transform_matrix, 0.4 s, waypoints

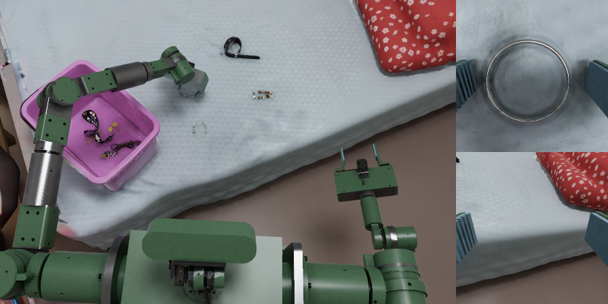R 396 -409 158, 94 -2 -33, 9 -95 31, 86. L 674 114 21, 24 -10 -97, -35 -94 1, 86. Camera -42 -31 1237, 36 0 -93, 4 -100 2
right matrix: 0.320 0.094 0.943 0.396 0.324 -0.946 -0.015 -0.409 0.890 0.311 -0.333 0.158; gripper: 0.086
left matrix: 0.907 -0.347 0.237 0.674 -0.332 -0.938 -0.101 0.114 0.257 0.013 -0.966 0.021; gripper: 0.086

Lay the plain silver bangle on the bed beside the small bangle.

right matrix: 0.320 0.095 0.943 0.396 0.325 -0.946 -0.015 -0.409 0.890 0.311 -0.333 0.158
left matrix: 0.907 -0.345 0.242 0.673 -0.330 -0.939 -0.101 0.113 0.262 0.012 -0.965 0.015
